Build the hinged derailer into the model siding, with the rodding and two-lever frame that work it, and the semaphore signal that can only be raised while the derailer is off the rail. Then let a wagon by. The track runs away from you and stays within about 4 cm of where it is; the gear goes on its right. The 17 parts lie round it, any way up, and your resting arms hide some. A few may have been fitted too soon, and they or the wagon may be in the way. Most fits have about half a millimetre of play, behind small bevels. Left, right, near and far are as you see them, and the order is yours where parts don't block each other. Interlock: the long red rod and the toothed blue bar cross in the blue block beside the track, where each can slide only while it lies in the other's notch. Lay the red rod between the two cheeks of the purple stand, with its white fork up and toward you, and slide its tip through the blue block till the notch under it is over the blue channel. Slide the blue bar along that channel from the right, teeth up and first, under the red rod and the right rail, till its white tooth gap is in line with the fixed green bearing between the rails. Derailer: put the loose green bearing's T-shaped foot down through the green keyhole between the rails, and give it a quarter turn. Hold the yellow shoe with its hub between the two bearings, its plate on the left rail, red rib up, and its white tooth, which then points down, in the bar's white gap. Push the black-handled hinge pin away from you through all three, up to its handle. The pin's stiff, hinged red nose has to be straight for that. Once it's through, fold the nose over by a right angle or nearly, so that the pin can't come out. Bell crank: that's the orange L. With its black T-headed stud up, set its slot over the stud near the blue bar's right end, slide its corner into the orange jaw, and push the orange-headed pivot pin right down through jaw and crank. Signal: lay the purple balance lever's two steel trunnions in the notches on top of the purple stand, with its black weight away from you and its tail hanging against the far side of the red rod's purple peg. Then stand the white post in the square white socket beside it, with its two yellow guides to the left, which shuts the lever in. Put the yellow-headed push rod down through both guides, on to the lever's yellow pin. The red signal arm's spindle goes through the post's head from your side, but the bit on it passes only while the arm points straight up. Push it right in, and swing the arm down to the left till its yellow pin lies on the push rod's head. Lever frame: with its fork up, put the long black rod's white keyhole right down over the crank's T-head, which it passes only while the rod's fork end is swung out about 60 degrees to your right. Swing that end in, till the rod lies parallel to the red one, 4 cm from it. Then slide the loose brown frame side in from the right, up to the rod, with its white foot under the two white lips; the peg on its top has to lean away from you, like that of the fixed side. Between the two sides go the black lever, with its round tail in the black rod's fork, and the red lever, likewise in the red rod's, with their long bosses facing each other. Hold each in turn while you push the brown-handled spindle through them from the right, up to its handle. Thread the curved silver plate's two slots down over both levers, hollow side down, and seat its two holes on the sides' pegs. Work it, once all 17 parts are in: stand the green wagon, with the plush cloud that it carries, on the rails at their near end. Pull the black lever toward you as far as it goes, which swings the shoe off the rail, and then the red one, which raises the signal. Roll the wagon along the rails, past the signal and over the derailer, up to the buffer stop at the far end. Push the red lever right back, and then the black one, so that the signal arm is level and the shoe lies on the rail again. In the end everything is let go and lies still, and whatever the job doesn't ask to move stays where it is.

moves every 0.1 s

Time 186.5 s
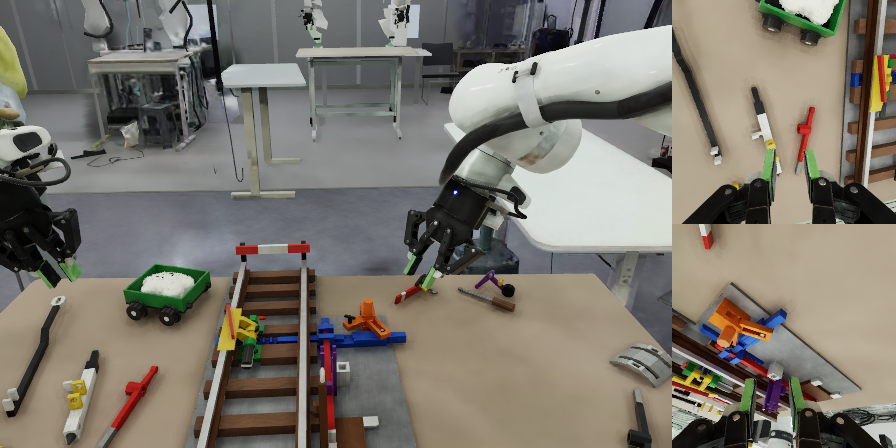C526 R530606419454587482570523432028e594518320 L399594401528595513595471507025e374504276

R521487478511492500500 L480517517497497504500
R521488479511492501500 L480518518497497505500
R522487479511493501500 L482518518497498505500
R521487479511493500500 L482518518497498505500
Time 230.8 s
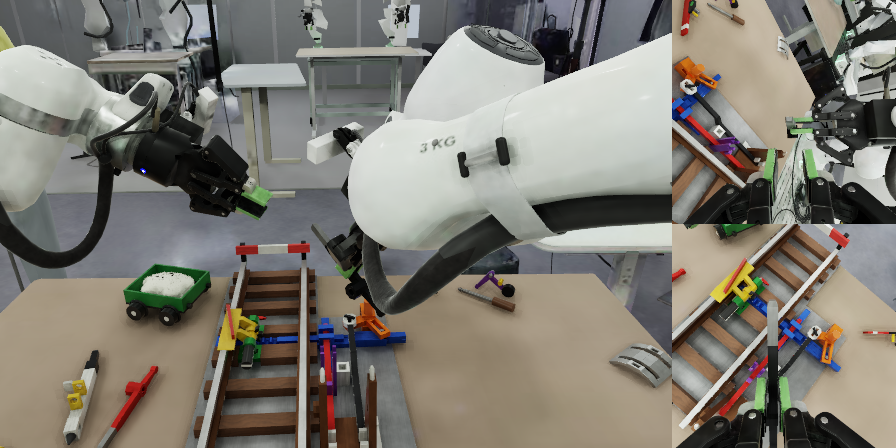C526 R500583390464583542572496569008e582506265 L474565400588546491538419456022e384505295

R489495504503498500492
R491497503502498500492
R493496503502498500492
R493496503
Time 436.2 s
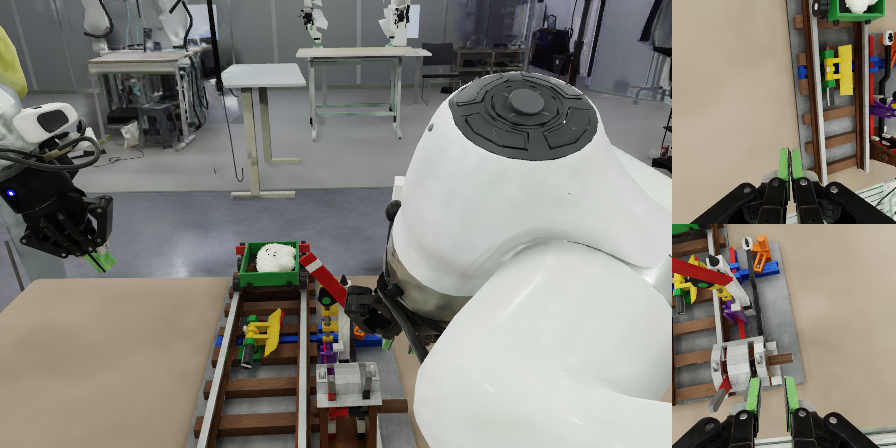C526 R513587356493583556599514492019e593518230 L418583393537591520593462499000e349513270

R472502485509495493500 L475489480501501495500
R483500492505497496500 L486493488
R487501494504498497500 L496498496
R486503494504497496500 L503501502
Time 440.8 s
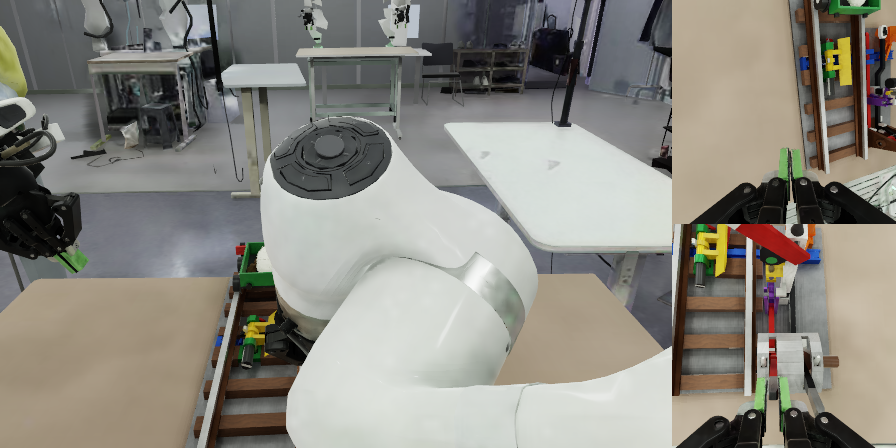C526 R495596359498588547600500506008e579510249 L413581389540589520591459498000e344516264

R499497514481500499492
R499499514481500499492
R499499514480499499492
R499501514480499499492
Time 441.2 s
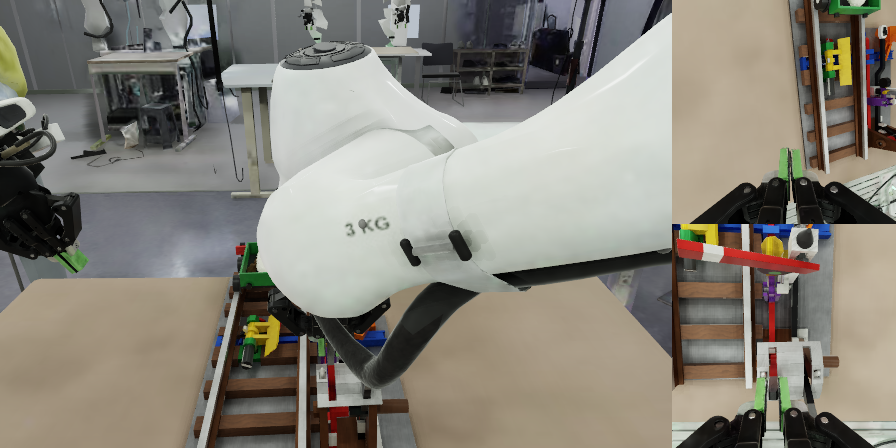C526 R495596366499598521600500506008e578506270 L413581389540589520591459498000e344516264

R499502514480500498492
R499503514480500498492
R499503512482499499492
R499502507488499499492
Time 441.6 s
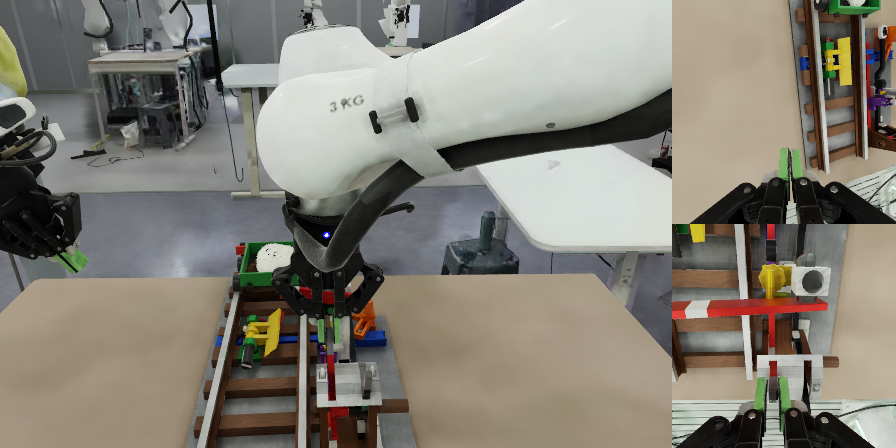C526 R495597372500600495600500506008e577508292 L413581389540589520591459498000e344516264

R499502504491499499492
R499502504492499499492
R500503506490500499492
R500502505492500499492
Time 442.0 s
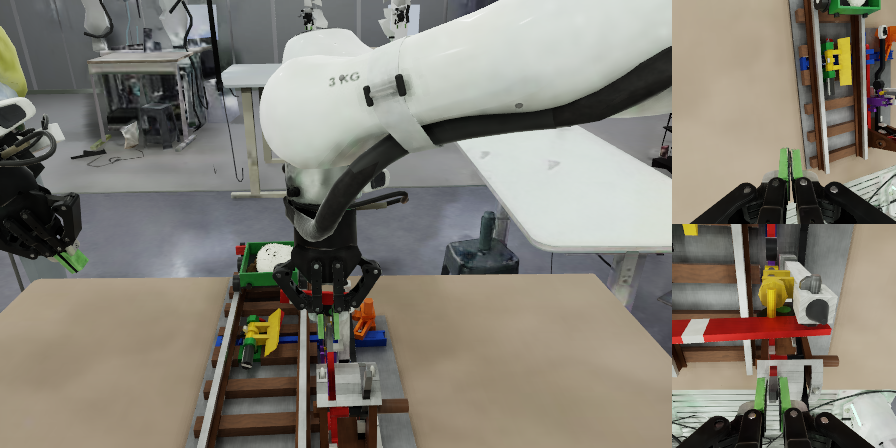C526 R495598374501598483600500506008e577511302 L413581389540589520591459498000e344516264

R499502504493499499492
R499502504493499499492
R500502505492500500492
R500502503495500500492
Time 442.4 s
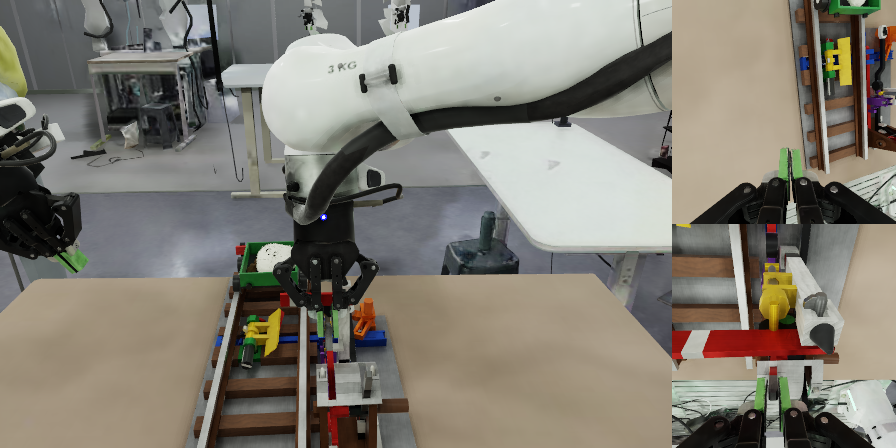C526 R494598375502596472600500506008e576514310 L413581389540589520591459498000e344516264

R500502503
R500502503
R500502504
R500502504
R500502503
R500502503
R500502503
R500502503
R500502503
R500502503
R500502503
R500502503
R500501502504500500492
R500500501506500501492
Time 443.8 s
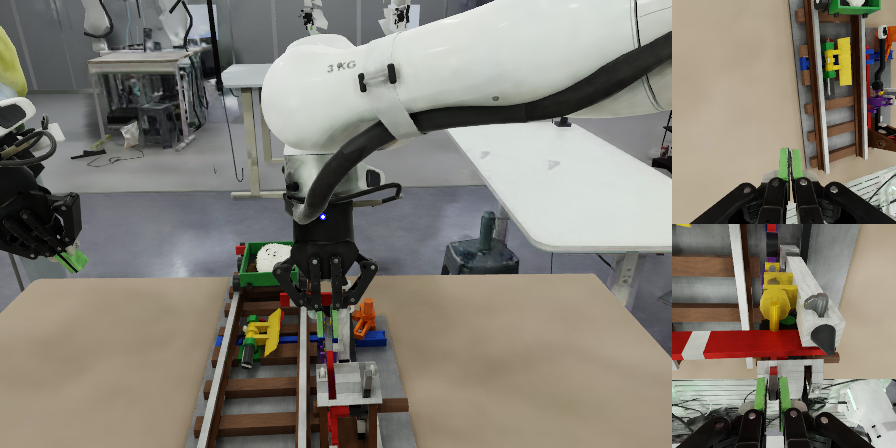C526 R494598375502597474600499506008e576514310 L413581389540589520591459498000e344516264

R500500500505500501514
R500500500501500501512
R500500500499499500512
hold
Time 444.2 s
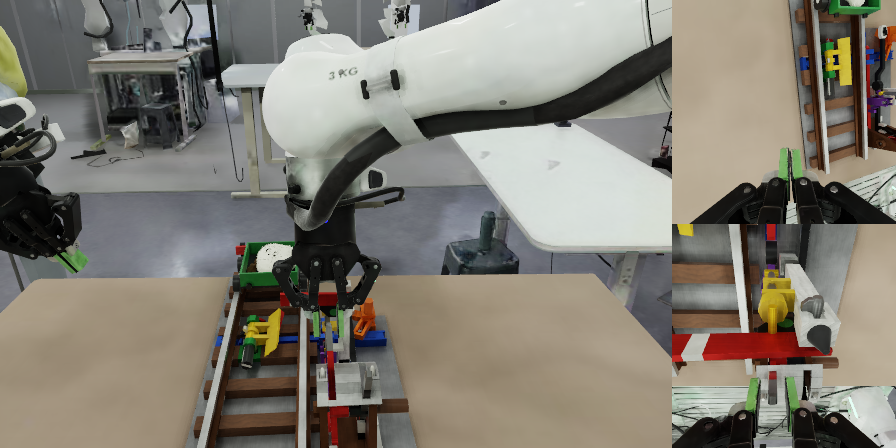C526 R495599376502597477600500506020e576513308 L413581389540589520591459498000e344516264

R499498498
R500498498
R500498498
R500499498
R500499498
R500499498
R500499498
R500499498
R499499498
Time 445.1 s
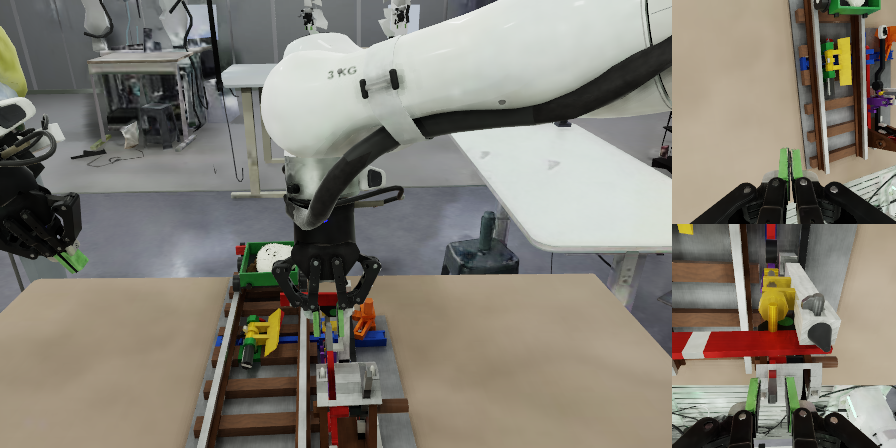C526 R495598376502597477600499507020e576513308 L413581389540589520591459498000e344516264

R499491500
R499484502
R500479504
R500481504
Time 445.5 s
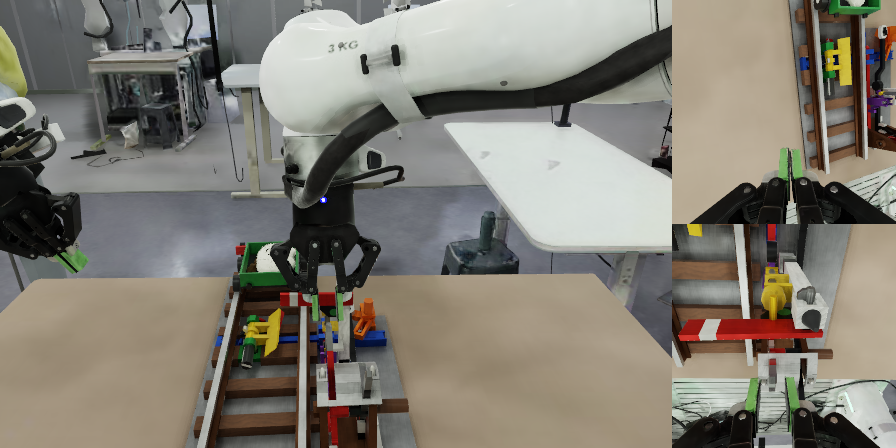C526 R494592377502597477600500507020e576513308 L413581389540589520591459498000e344516264

R500490502
R500497501
hold
hold
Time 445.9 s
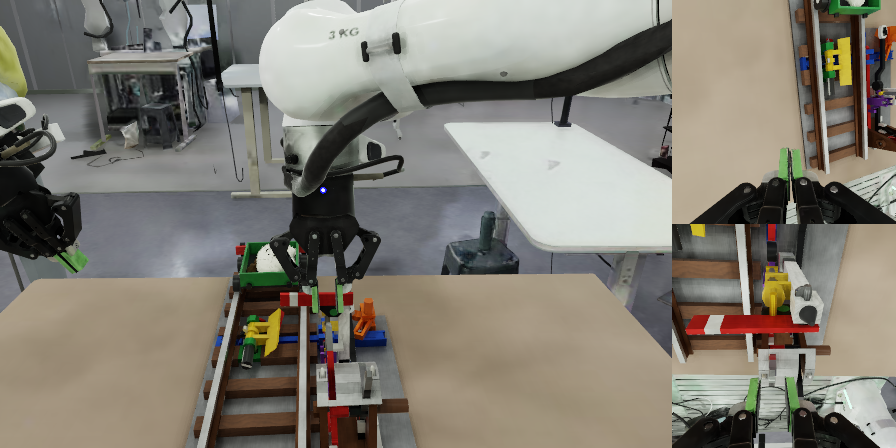C526 R494590377502597477600500507020e576513307 L413581389540589520591459498000e344516264

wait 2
R502497495504501500500
R504493489508500501500
R509493479514500501500
R511497474517500501500
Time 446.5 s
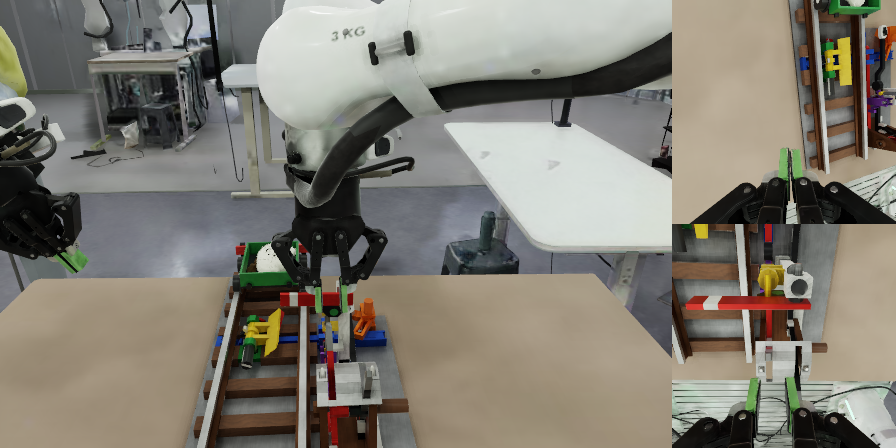C526 R496587372501600491600499506020e578508293 L413581389540589520591459498000e344516264

R513502473518500501500
R511503473518500501500
R511502475518500502500
R511502475517500502500
